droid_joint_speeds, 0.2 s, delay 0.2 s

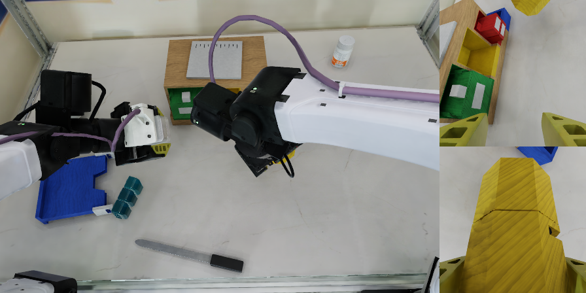R joints 55 106 84 -67 33 23, 275 -74 125, 46 -28 -84, 41 -78 48, 64. L joints -10 73 41 -15 38 69, 299 143 143, 42 -70 -59, -88 -14 -46, 40. Camera -41 14 619, 54 4 -84, -1 -100 -5

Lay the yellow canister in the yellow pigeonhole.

[0.15, 0.40, 0.35, -0.07, 0.42, 0.35, 0.75, 0.23, 0.12, 0.40, -0.62, -0.23, 0.20, 0.57]
